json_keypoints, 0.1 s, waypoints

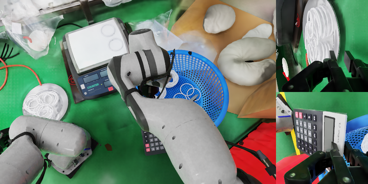R 297 76 233, -36 -47 -80, 57 57 -59, 17. L -113 561 53, 86 5 -50, -50 -3 -86, 24. Camera 124 23 1033, 25 19 -95, 60 -80 0
{"right": {"points": [340.6, 132.7, 329.3, 286.4, 65.6, 243.8, 307.7, 87.0, 221.7]}, "left": {"points": [-216.3, 554.7, 113.3, -123.7, 560.0, 34.0, -101.7, 561.1, 72.0]}}

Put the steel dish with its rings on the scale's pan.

{"right": {"points": [427.6, 127.9, 332.7, 379.9, 67.1, 240.4, 391.0, 79.1, 228.9]}, "left": {"points": [-212.5, 554.2, 108.8, -120.0, 559.8, 29.4, -97.8, 560.9, 67.5]}}
